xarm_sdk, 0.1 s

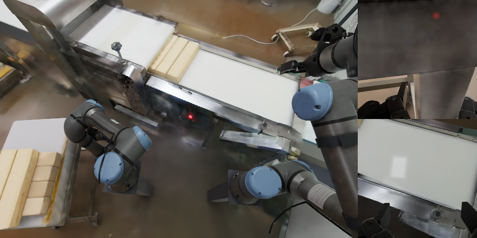R 368 -371 427, 49 0 -87, -1 -100 -1, 88. L 310 802 -366, -1 93 -37, 100 1 0, 53. Camera -119 29 920, 46 2 -89, 9 -100 2
right.set_servo_cartesian([368.5, -371.0, 426.8, -179.5, -29.7, -1.0])
right.set_gripper_position(850)
left.set_servo_cartesian([309.6, 801.9, -365.6, -179.9, -68.1, 90.3])
left.set_gripper_position(514)

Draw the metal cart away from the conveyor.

left.set_servo_cartesian([302.6, 814.1, -363.6, -180.0, -68.3, 91.0])
left.set_gripper_position(505)
